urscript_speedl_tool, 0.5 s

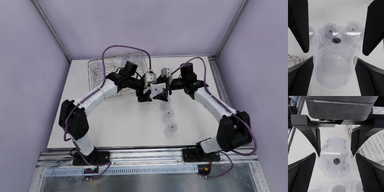R 39 703 451, -98 21 2, 1 -6 100, 84. L 18 742 456, 84 55 2, 3 0 -100, 79. Camera 947, -2 86 51, 100 2 0

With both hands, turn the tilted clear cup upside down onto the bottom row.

speedl(in_tool([-0.001, -0.001, -0.001, 0.00, 0.00, 0.00]), a=5) # right
rq_move(17) # right
speedl(in_tool([0.000, 0.000, 0.000, 0.00, 0.00, 0.00]), a=5) # left
rq_move(143) # left
